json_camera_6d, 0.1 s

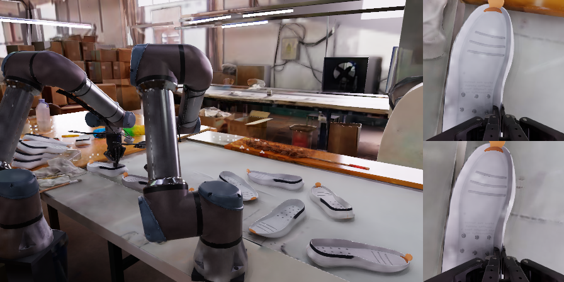R -251 172 1395, 0 96 27, 51 -24 83, 4. L -490 122 1575, 0 96 27, 51 -24 83, 4. Camera 572, 0 -96 -27
{"right": {"position": [-0.251, 0.172, 1.395], "rotation": [-0.862, -0.135, 0.489, 0.507, -0.236, 0.829], "gripper": 0.004}, "left": {"position": [-0.490, 0.122, 1.575], "rotation": [-0.862, -0.140, 0.486, 0.506, -0.235, 0.830], "gripper": 0.004}}

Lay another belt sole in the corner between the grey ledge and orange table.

{"right": {"position": [-0.251, 0.198, 1.402], "rotation": [-0.862, -0.134, 0.489, 0.507, -0.237, 0.829], "gripper": 0.000}, "left": {"position": [-0.490, 0.148, 1.582], "rotation": [-0.862, -0.140, 0.487, 0.506, -0.234, 0.830], "gripper": 0.000}}
